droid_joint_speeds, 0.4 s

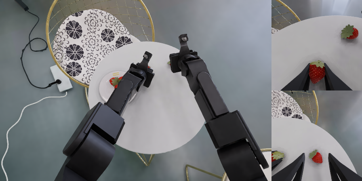R joints -43 14 31 -52 -30 -4 41, 673 -188 81, 73 13 -67, 18 -98 0, 45. L joints 52 11 -42 16 25 -9 -13, 656 -72 17, 67 -44 -60, -55 -84 0, 25. Camera 192 30 851, 40 -5 -91, -6 -100 3

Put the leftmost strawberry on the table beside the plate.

[0.00, 0.00, 0.00, 0.00, 0.00, 0.00, 0.00, 0.54, -0.06, -0.06, 0.01, 0.20, 0.00, 0.04, -0.12, 0.53]
